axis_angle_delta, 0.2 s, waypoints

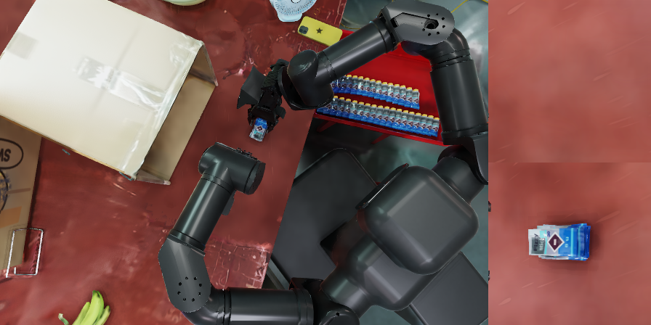R 420 -10 140, -15 34 -93, -92 -39 0, 44. L 375 115 126, 6 -13 -99, 92 39 0, 45. Camera 298 182 1181, 7 -7 -100, -70 -71 0

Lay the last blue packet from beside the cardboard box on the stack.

right position: 0.1 0.1 1.8; rotation: 0.72 0.08 -0.69 0.2; gripper: 4.6
left position: 0.0 0.0 0.0; gripper: 4.6
